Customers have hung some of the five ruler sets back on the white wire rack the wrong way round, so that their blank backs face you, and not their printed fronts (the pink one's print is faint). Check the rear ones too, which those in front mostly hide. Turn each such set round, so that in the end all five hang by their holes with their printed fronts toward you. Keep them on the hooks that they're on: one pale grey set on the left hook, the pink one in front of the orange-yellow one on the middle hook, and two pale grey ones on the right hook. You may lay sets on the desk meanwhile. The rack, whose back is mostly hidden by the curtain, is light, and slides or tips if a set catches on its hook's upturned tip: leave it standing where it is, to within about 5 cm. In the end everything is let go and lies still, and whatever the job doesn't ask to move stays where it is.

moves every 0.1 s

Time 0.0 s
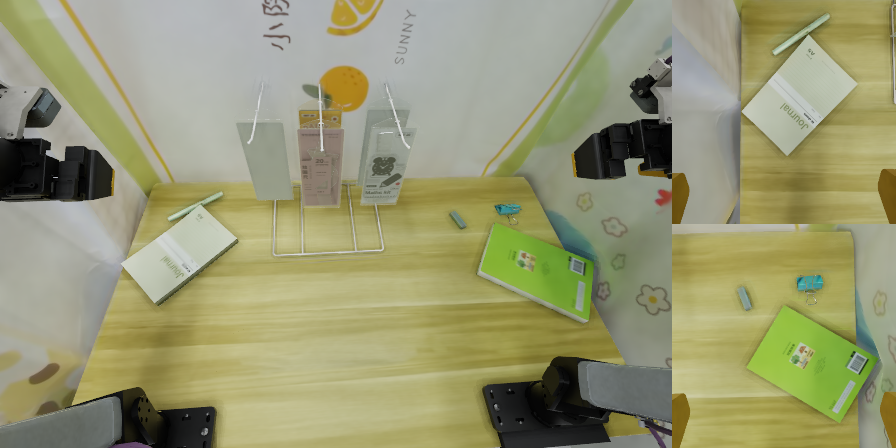C555 R601579331500588547600498504093 L413580320495590542600502507094

L512508505507502499500
L524515509514503499500
L525513508515503499500
L528505514522503499500
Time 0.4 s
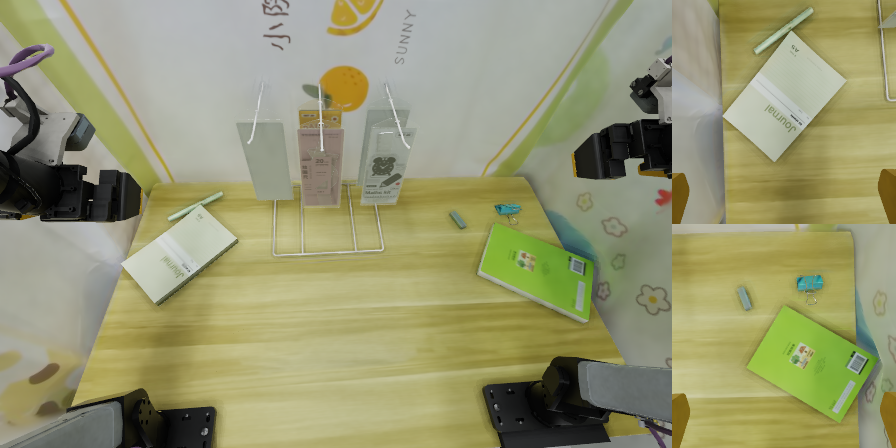C555 R601579331500588547600498504093 L419588319498588547600501502094

L527502521526502498500
L523504519522502498500
L524503521523501498500
L526501524527501497500
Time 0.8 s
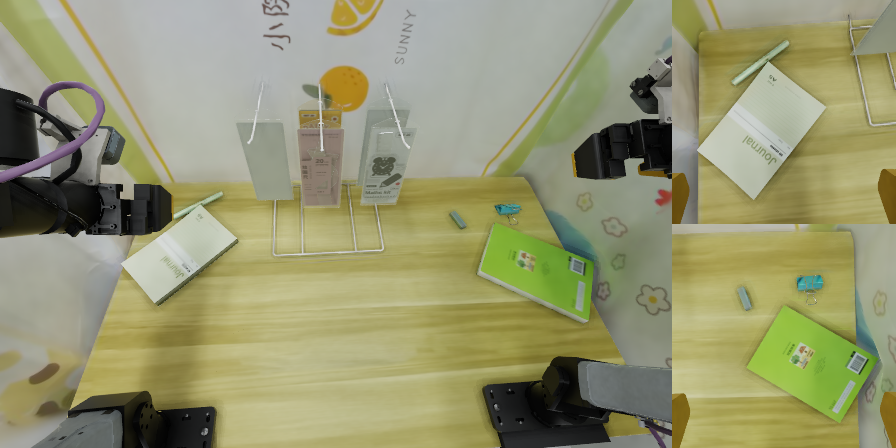C555 R601579331500588547600498504093 L428594322503579561600499497094

L523500519523501498500
L523498520525500497500
L525496525528500497500
L522497520524500497500
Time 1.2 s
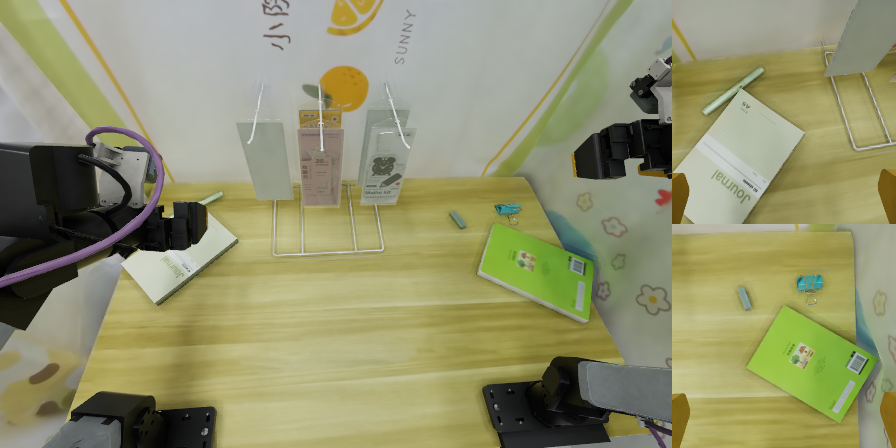C555 R601579331500588547600498504093 L438601325508568573600498491094

L523496521525500496500
L525492524529499496500
L522491519526500496500
L524492519527500495500
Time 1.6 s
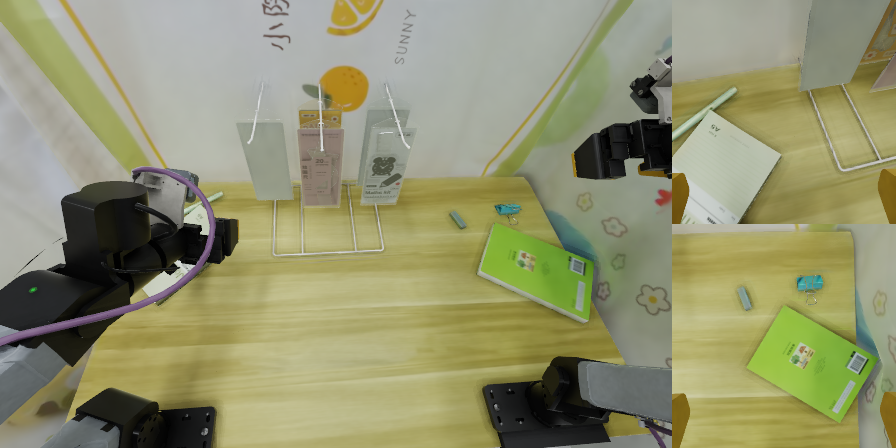C555 R601579331500588547600498504093 L447608328513555582599499485094

L525487522531499494500
L521487518527499494500
L524489519527500494500
L525486523530500493500
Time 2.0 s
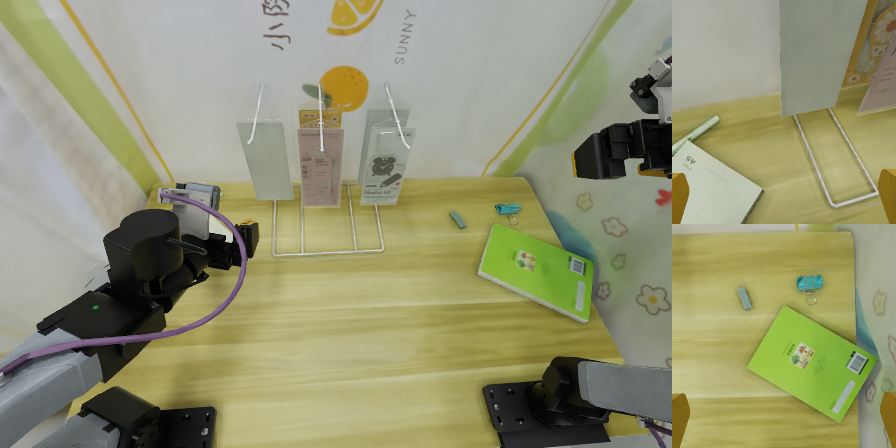C555 R601579331500588547600498504093 L455613332516540590598500482094

L523486519527500493500
L523485521527501493500
L523475527531501492500
L522476526529501493500
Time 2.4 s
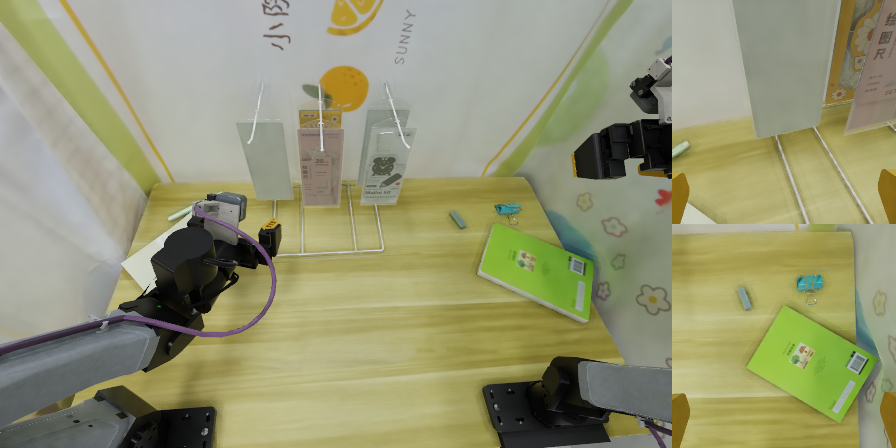C555 R601579331500588547600498504093 L463620338520527594598501479094

L516474528525501494500
L509463530523500493500
L506463533520500494500
L505466526516500495500
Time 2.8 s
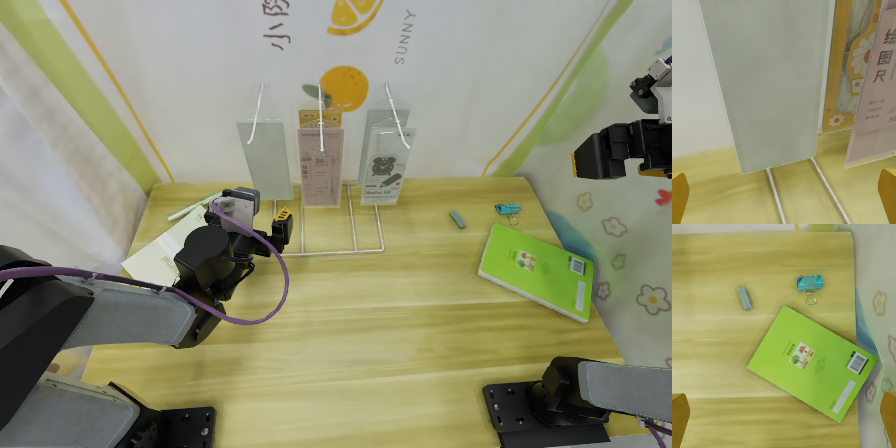C555 R601579331500588547600498504093 L466619346520514597598502479094

L502472522512501496500
L502478519509502497500
L501482520507502498500
L502486518505502499500
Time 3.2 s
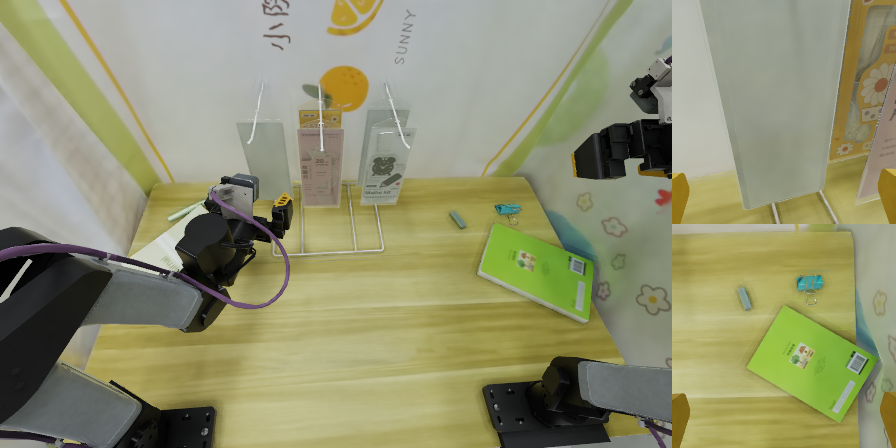C555 R601579331500588547600498504093 L466616352520509598598501480094

L502487514505502499500
L502489514504502499500
L502492513503501500500
L501492514503501500500
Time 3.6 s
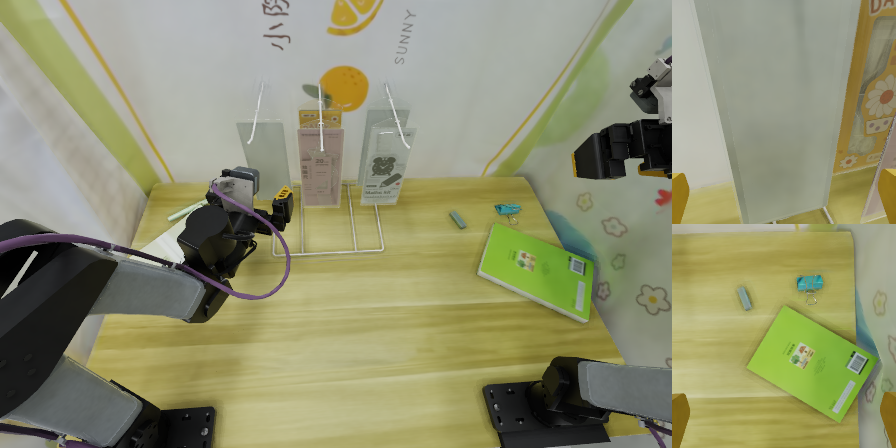C555 R601579331500588547600498504093 L466615355521508598598500479094

L501493512
L501495509
L501495506
L501495505
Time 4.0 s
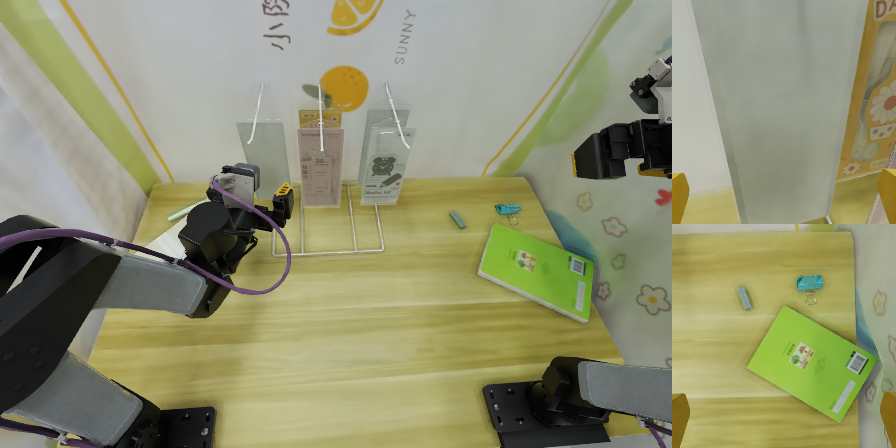C555 R601579331500588547600498504093 L466614356521507598598500479094

L501495505
L501495505
L501495505
L501495505
L501496504
L501498502
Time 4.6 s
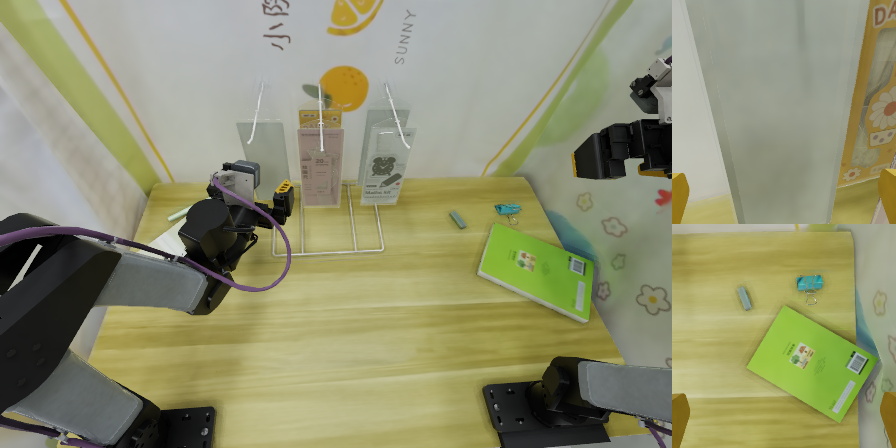C555 R601579331500588547600498504093 L467614357521506598598501479094

hold
hold
hold
L503498505
L506498509501501499500
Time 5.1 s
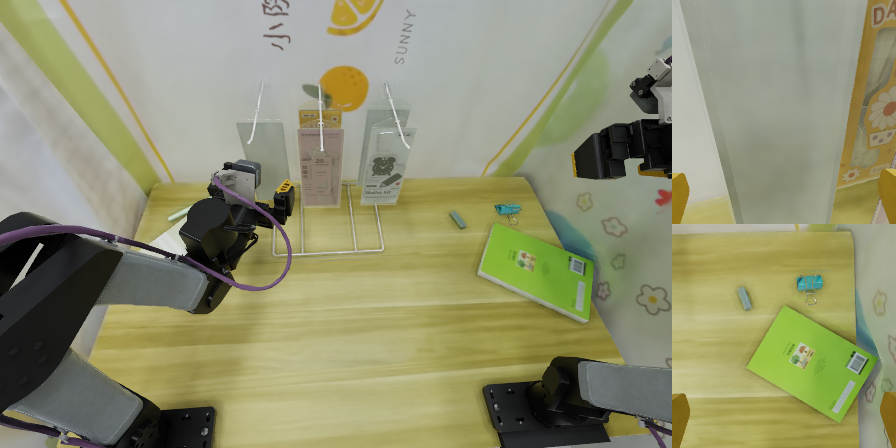C555 R601579331500588547600498504093 L467613358522506597598501478094

L505498510
L503500508
L502500508501500499500
L501500511
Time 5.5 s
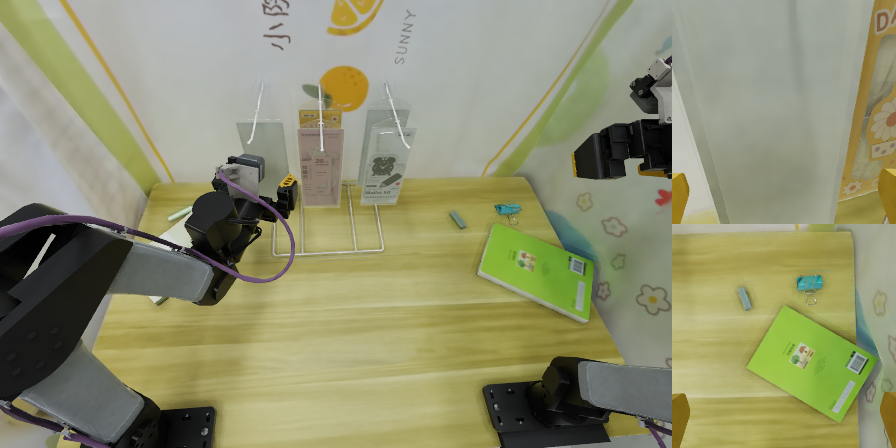C555 R601579331500588547600498504093 L468613361522505597597501478094

L502501512
L501498512501499499500
L501498508
L501499507
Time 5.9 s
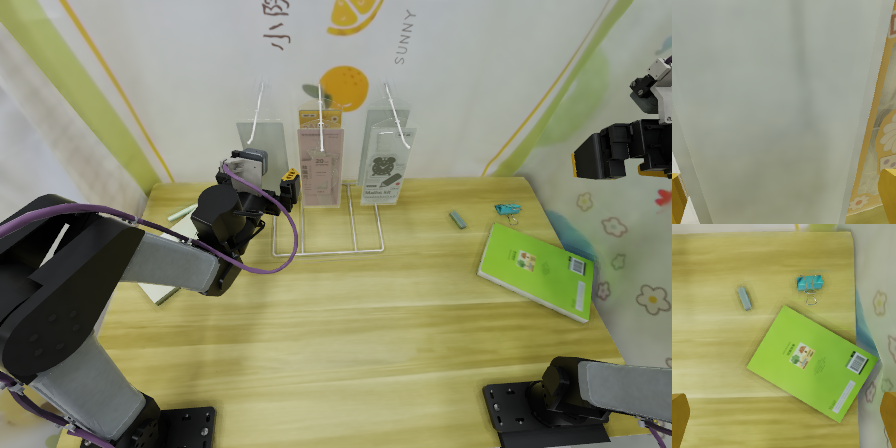C555 R601579331500588547600498504093 L469613365522504598598500478094

L500500507501499500500
L500501508
L500501508
L501499508
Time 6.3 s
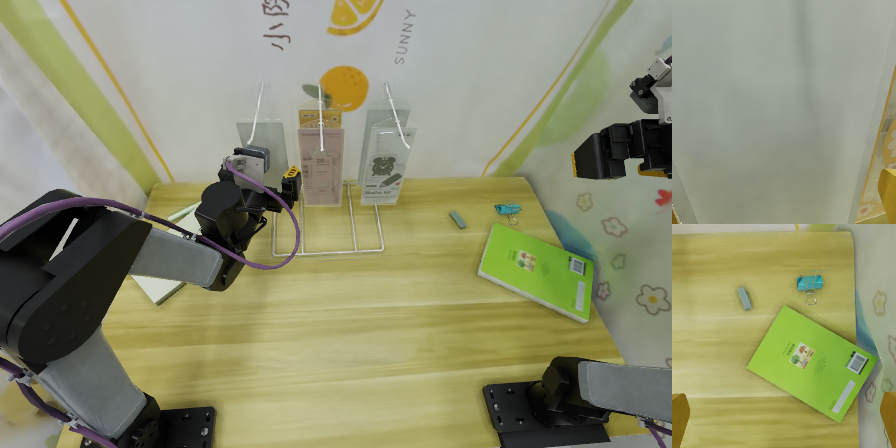C555 R601579331500588547600498504093 L470613367521504598598501479094

L501499507501499499500
L501500504
L500502502
L499500500
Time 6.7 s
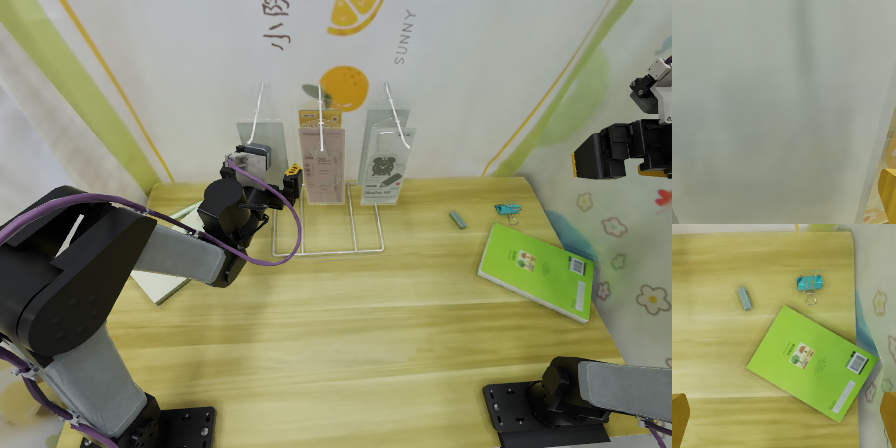C555 R601579331500588547600498504093 L470614369521503598598501479094

hold
hold
L499499500500499499473
L499499500500499499473
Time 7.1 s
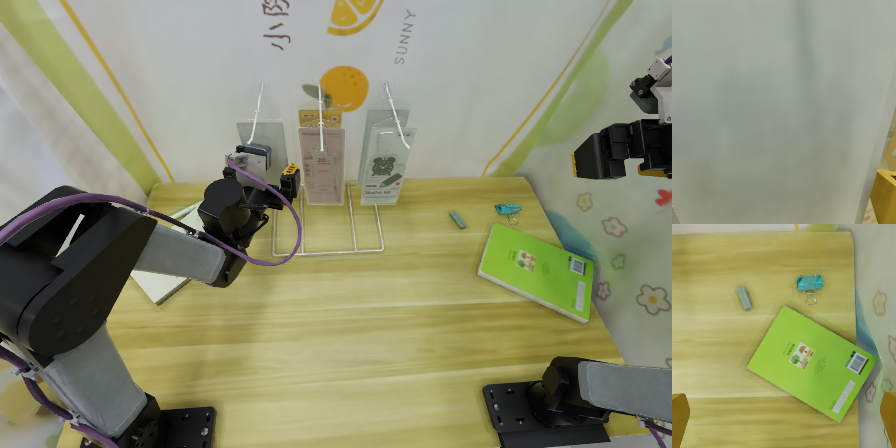C555 R601579331500588547600498504093 L470614369521503598598501479083

L499499500500499499484
L499499500500499499485
L499499500500499499485
hold
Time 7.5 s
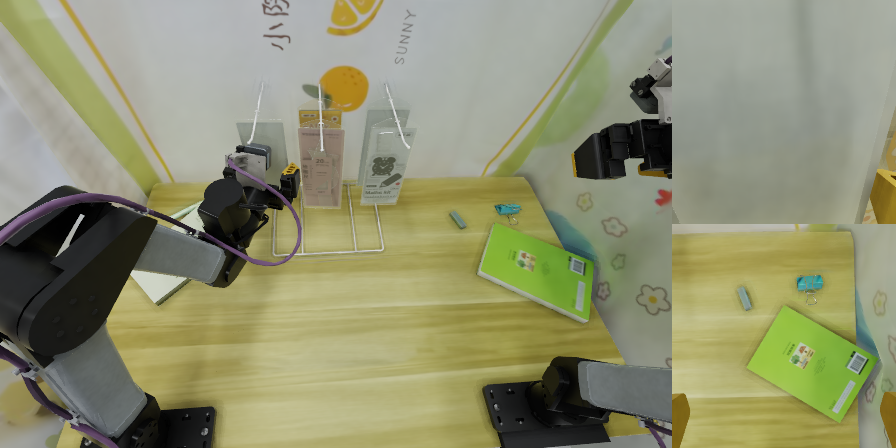C555 R601579331500588547600498504093 L470614369521503598598501479083

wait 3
L500494494501500499490
L501490489502501499490
L501490480501502499490
L499491471
L500491475501502499490
L502492476501502499490
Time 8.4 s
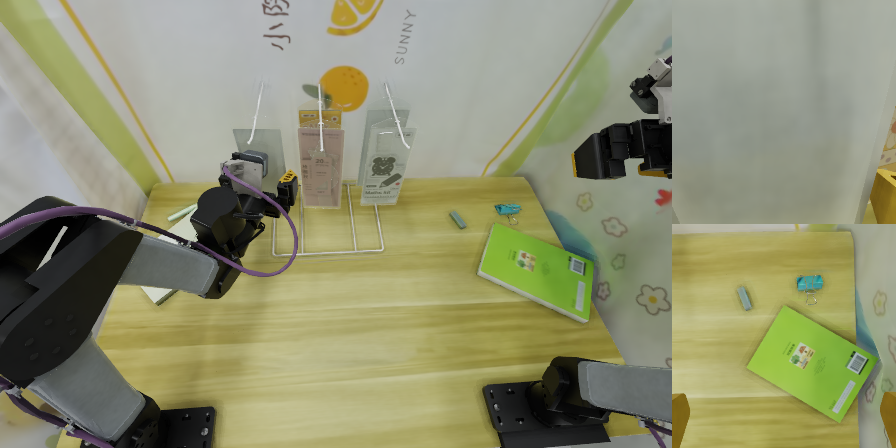C555 R601579331500588547600498504093 L469613364522504597597501478083

L501493478501502499490
L502493476501503499490
L502493481
L502493483
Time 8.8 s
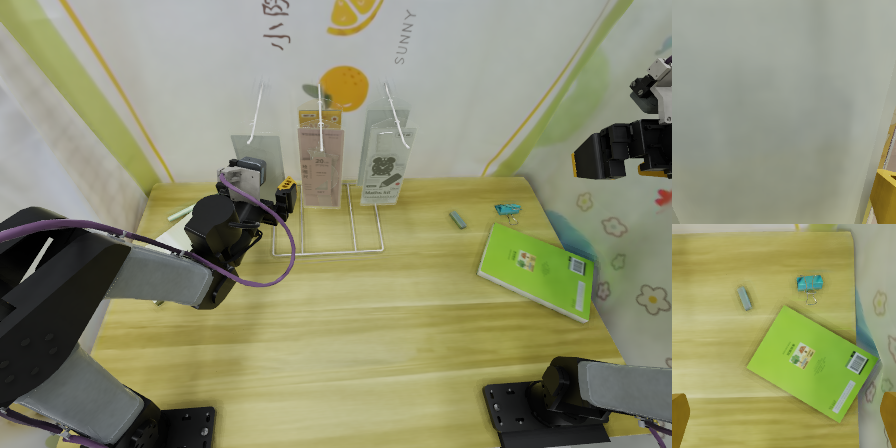C555 R601579331500588547600498504093 L469613359524505597597501476083

L502493484501502499490
L502493483
L502494483
L502495483501502499490
